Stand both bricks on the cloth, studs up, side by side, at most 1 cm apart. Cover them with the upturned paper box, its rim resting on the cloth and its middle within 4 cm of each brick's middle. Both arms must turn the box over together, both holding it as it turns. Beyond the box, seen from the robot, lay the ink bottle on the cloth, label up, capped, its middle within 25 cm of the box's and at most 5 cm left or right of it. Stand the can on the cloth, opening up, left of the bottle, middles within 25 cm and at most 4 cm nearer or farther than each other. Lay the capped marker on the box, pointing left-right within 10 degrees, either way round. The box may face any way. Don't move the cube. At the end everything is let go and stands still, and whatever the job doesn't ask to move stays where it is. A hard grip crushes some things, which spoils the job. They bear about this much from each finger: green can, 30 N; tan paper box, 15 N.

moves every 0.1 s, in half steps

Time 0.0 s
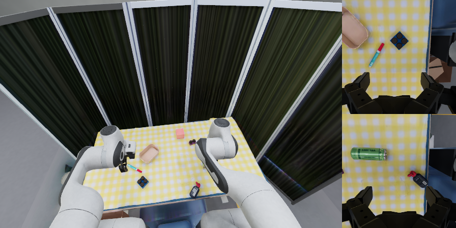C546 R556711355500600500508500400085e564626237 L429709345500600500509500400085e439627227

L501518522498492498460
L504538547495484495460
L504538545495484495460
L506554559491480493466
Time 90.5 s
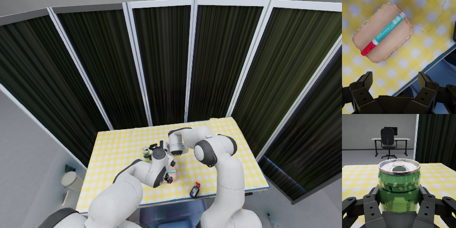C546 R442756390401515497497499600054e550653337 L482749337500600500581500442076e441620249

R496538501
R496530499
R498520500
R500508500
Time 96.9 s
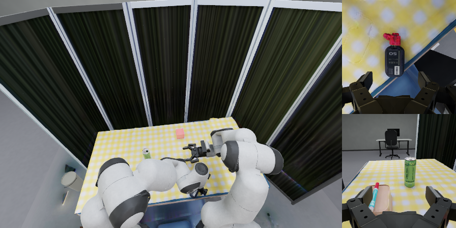C546 R517743379401515495496501600085e576633316 L536765325501600500580499441076e458625285

R584480471
R568482475
R572480475
R574480473e499484474
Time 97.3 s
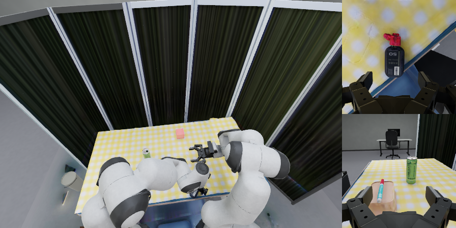C546 R529741376401515495496501600085e579632313 L536765325500600499581499442076e458625286

R584478471e501486476
R567482478
R567482480
R569482483
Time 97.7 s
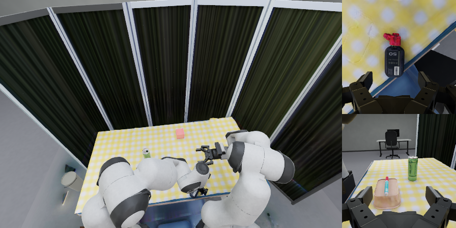C546 R540739372401515496496502600085e580631310 L536765325500600499581500442076e458625286

R579480480
R568482489
R574480487
R578480486
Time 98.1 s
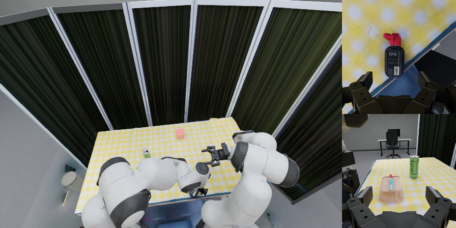C546 R551737369401516496496502600085e583631309 L536765325500600499581500442076e458625286

R587480483
R572484489
R576484490
R574486489e509506505
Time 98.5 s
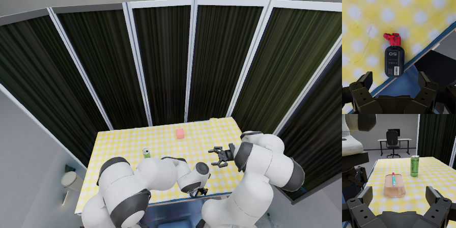C546 R562734366401516496497502600085e586631307 L536765325500600499581500442076e458625286

R572486489e509508509
R568490491
R547498498
R536504499
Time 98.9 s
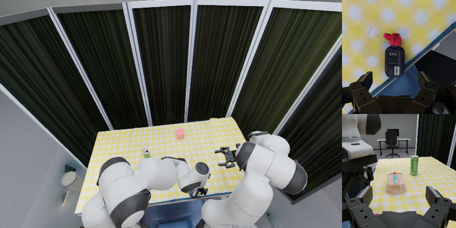C546 R572731364401516498498502600085e587631306 L536765325500600499581500442076e458625286

R530506500504496501500
R530508500
R530506500
R530506500
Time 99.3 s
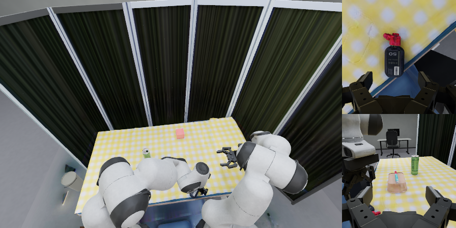C546 R575731364401516497497503600085e588632307 L536765325500600499581499442076e458625286

R530506500506496501500e503514523
R528506500506496501500e501514524
R528506500506496499500
R520510501506496499500
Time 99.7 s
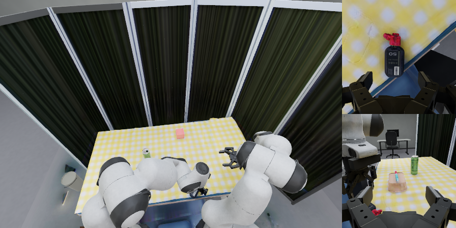C546 R578730363401516498498503600085e588632307 L536765325500600499581499442076e458625286

R512510502506496499500
R508510503506494499500
R506510503506494499500
R503510504506494499500
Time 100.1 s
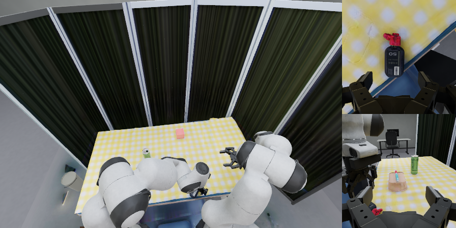C546 R579730363401516497498503600085e588632308 L536765325500600499581499442076e458625286

R503510504506494499500
R504510502504496501500
R504508502
R504504501
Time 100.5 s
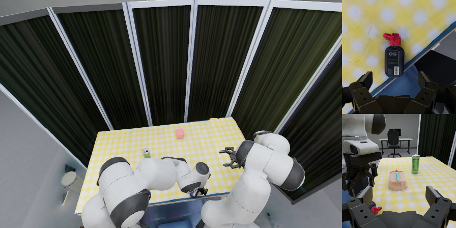C546 R579732363401516496496501600085e588633310 L536765325500600499581499442076e458625286

hold
hold
hold
R498496500
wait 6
L498528502
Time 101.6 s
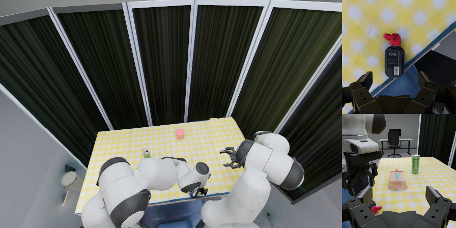C546 R580732363401516496496501600085e589634310 L536765325500600500581500441076e458625287

L498558504
L499586504
L506610501496494498500
L513604494495494495500
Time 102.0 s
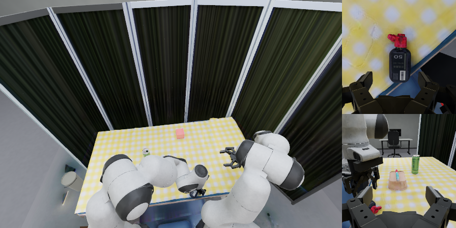C546 R580732363401516496496500600085e588634310 L534772326499600502580502440076e460628291

L515592492492494497500
L519574494494496497500
L522548501
L524530505
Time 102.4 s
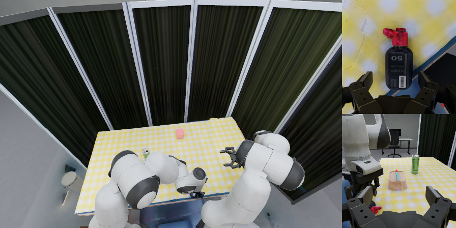C546 R580731363401516496496500600085e588634310 L533781325499600500580501440076e464632298

L522520505
L520516505
L518518504
L516518504
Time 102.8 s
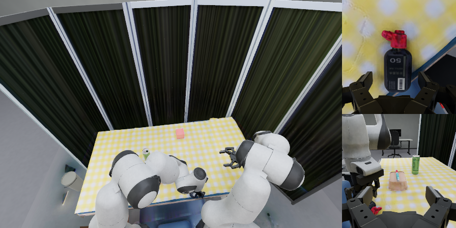C546 R579731363401516496496501600085e588634310 L534781325499600500581501441076e465632298

L514518502498496498460
L512516500498498498460
L506512499498498500461
L502506500500498500476
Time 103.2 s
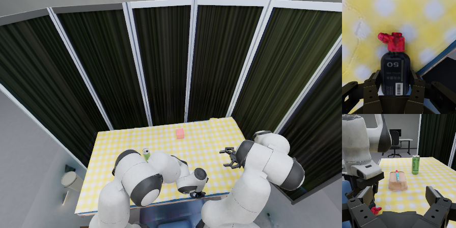C546 R579731363401516496496501600085e588634310 L536783325500600500581500442046e466634300

L500500502500500500489
L500500500500500500489
L500500500500500500489
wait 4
L500480500
L500460500
L498426500
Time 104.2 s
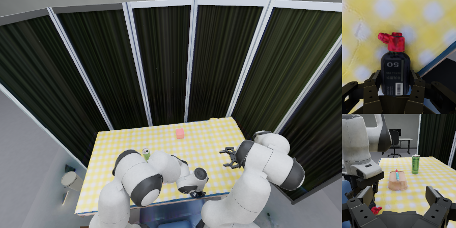C546 R580731363401516496496501600085e588634310 L536783326500600500582500442046e466634300

L496394498
L488380498
L482380500
L476412497504504502490
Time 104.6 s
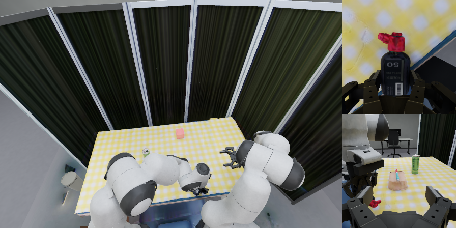C546 R580731363401516496496501600085e588634310 L539769327502600499583498444046e462629293

L471446492
L469474488
L468490484498504504490
L470492484496504503490
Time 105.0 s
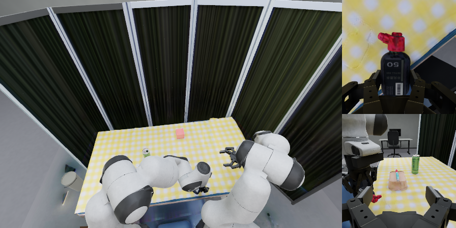C546 R580731363401516496496501600085e588634310 L539766327501600501583499443046e460626288

L474490486496504503490
L479486489
L485486494
L490488497
